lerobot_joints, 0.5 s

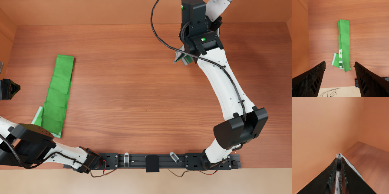R joints 19 104 104 -26 54 32, 504 -220 377, 76 -60 -25, -64 -75 -17, 11. L joints 55 105 119 -90 23 57, 257 513 288, 45 -4 -89, -7 -100 1, 63. Camera 12 12 890, 32 1 -95, 0 -100 -1
{"right_j1.pos": 19.2, "right_j2.pos": 104.2, "right_j3.pos": 104.2, "right_j4.pos": -26.0, "right_j5.pos": 53.6, "right_j6.pos": 31.7, "right_grip.pos": 12, "left_j1.pos": 54.6, "left_j2.pos": 105.0, "left_j3.pos": 118.7, "left_j4.pos": -90.4, "left_j5.pos": 23.0, "left_j6.pos": 57.2, "left_grip.pos": 69}

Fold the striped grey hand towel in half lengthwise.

{"right_j1.pos": 14.7, "right_j2.pos": 96.1, "right_j3.pos": 85.0, "right_j4.pos": -21.8, "right_j5.pos": 59.3, "right_j6.pos": 41.4, "right_grip.pos": 0, "left_j1.pos": 54.6, "left_j2.pos": 105.0, "left_j3.pos": 118.7, "left_j4.pos": -90.4, "left_j5.pos": 23.0, "left_j6.pos": 57.2, "left_grip.pos": 68}
